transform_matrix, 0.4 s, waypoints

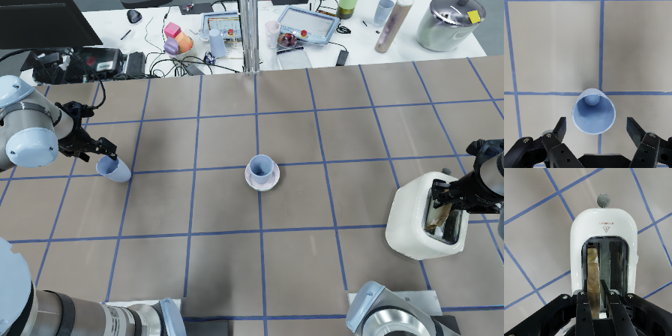R 320 -457 205, -2 -5 -100, -48 -87 6, 21. L 542 502 140, 0 0 -100, 1 -100 0, 88. Camera 180 -6 799, 42 3 -91, -4 -100 -5
right matrix: 0.875 -0.484 -0.022 0.320 -0.485 -0.873 -0.052 -0.457 0.006 0.056 -0.998 0.205; gripper: 0.021
left matrix: 1.000 0.005 -0.004 0.542 0.005 -1.000 -0.003 0.502 -0.004 0.003 -1.000 0.140; gripper: 0.088

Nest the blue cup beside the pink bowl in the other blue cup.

right matrix: 0.875 -0.484 -0.022 0.321 -0.485 -0.873 -0.051 -0.457 0.005 0.055 -0.998 0.220; gripper: 0.087
left matrix: 1.000 0.006 0.000 0.542 0.006 -1.000 -0.011 0.503 0.000 0.011 -1.000 0.140; gripper: 0.087
